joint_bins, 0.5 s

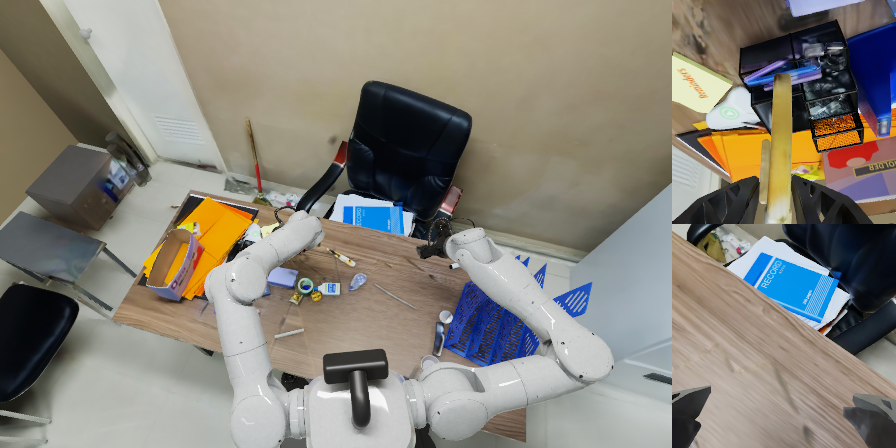R joints -126 10 131 -115 117 53 -24, 463 -299 247, 55 14 -82, 28 -96 2, 79. L joints -27 -79 55 -74 -7 18 -69, 577 242 175, 34 58 -74, -81 58 8, 16. Camera -91 33 1284, 54 -3 -84, -8 -100 -2

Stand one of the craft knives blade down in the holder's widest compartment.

128 128 128 128 128 128 128 255 134 125 137 136 138 130 132 0
